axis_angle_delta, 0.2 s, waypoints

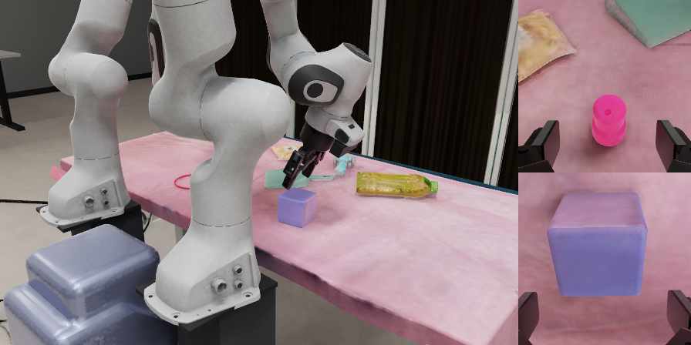R 290 -171 106, -9 40 -91, -98 -22 0, 85. L 492 290 70, 18 -75 -64, -97 -24 0, 65. Camera -496 -880 517, 64 68 -35, 73 -69 -1

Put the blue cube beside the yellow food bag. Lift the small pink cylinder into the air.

right position: 0.1 -0.1 -0.2; rotation: -0.59 0.51 0.63 0.2
left position: 0.1 -0.1 0.2; rotation: 0.06 0.67 0.74 0.4
